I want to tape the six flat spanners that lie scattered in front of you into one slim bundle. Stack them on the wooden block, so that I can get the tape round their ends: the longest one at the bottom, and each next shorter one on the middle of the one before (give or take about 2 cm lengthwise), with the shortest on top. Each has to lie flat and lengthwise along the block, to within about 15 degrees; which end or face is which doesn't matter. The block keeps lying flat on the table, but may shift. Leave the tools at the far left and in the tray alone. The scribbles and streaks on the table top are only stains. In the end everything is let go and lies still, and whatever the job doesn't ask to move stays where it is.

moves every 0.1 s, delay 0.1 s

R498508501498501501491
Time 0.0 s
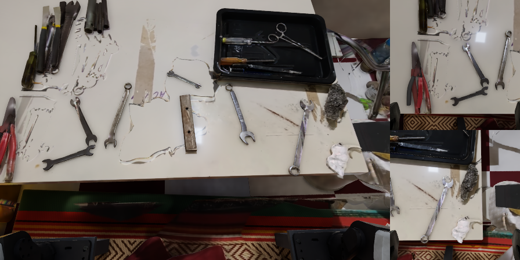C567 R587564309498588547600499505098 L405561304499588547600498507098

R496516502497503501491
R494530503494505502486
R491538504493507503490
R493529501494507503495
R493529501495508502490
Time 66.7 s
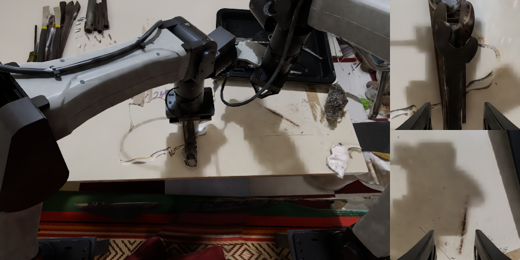C567 R541618329501600500546500589034 L497624312499600500599501510045

L498501500
hold
L499492500501500499500
L499483500503500497500
L500472501503500497500
L500461501503500497500
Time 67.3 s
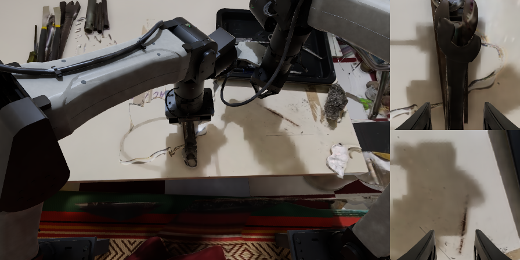C567 R541618329501600500546500589034 L496624311498600498599503510045

R493500504501500502500 L495458502504500496500
R485501507502500503500 L489462502505500495500
R474501513503500505500 L475471498503500496500
R463501517504500507500 L463477496502500497500
R465501514503500507500 L465485496
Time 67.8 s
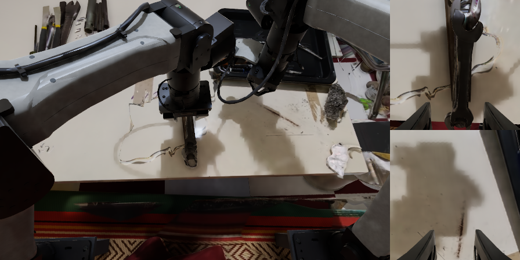C567 R537618333499600503546498589034 L491614310499600499599501512045

R463500513502500507500 L465490497
R460500515502501507500 L463492494501503499500
R455500517502501507500 L458491492501503499500
R466501509500501506500 L468489496502503498500
R467501509500501506495 L468489495502503498500
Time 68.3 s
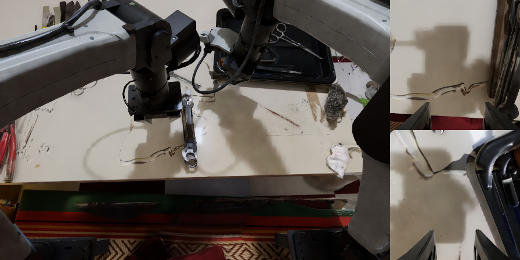C567 R522619340492599508545497589034 L477614308498600498599502513045

R464500511500501506495 L465492494502503498500
R456500514501500507500 L457493492502502499500
R466501507500500505500 L468492495502503498500
R466502507501500506500 L468492494502503499500
R464500511502501507500 L465494492502503499500
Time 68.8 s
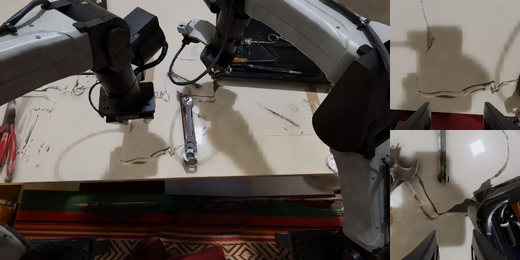C567 R510619346487599510545497589030 L466613307498600499599502513045

R459500514502501508500 L459495491501503499500
R457510511503500509500 L459494493502503499500
R459517510504500510500 L463495493502504499500
R468516506503500508500 L471496493502504499500
R477520501499500506500 L476496493502504499500
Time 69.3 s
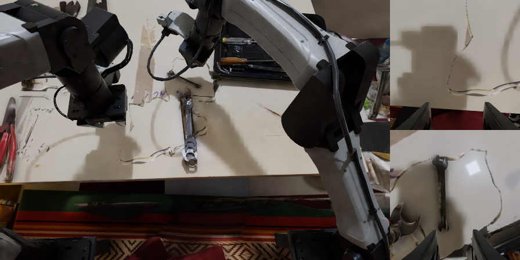C567 R495620354476595520546493588030 L451612305498600498599502514045

R482525499497500505500 L481496494502504499500
R484527499497500504500 L483497494502503499500
R489527495496500503500 L487497495502503499500
R491525492496499503500 L491497496
R494522491495499502500 L494497496
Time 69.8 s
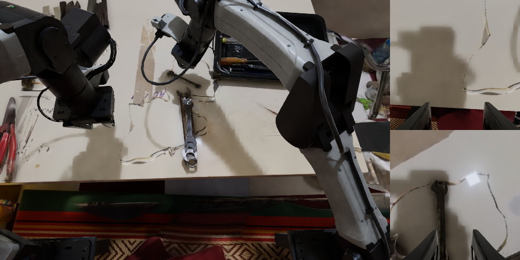C567 R491627356472593522547494588030 L447612304498600498599502512045

R495513491496499502500 L494497496
R494508494498499504500 L494497496
R495511493498499504500 L494497496
R496508492498499504500 L496497497
R496499494500499504500 L498499498
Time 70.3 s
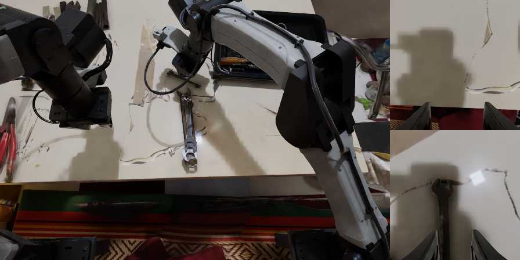C567 R491635355471594519547497588030 L446611303499600500599501511045

R496492496500499504500
R496486497501500504500
R495483498501500504500
R496483498501500504500
R496482498501500504500
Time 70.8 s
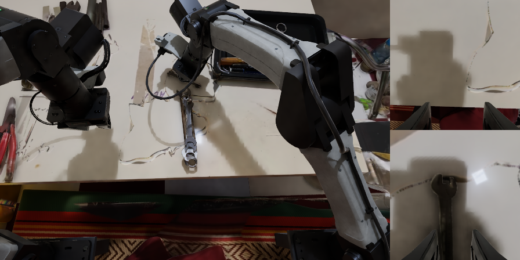C567 R491638355471594518547497588030 L446612303499600500600501510045

R496483498501499504500
R496482498502499504500
R496484498502500503500
R497487499
R498494499
R499501498
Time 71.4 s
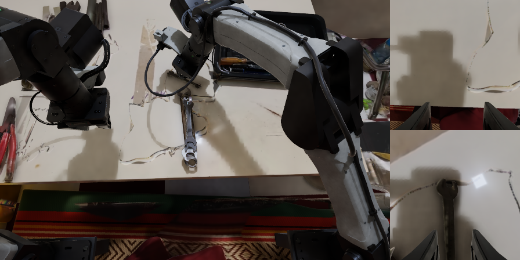C567 R490632354468593520547497588030 L446611303499600500600501510045

R499504498
R499503499
R499502499
R499502499
R499502500
R500502500
R500502500
R501502501
R501502501
R499506501499499499500
R497511502499498499500
R496510502
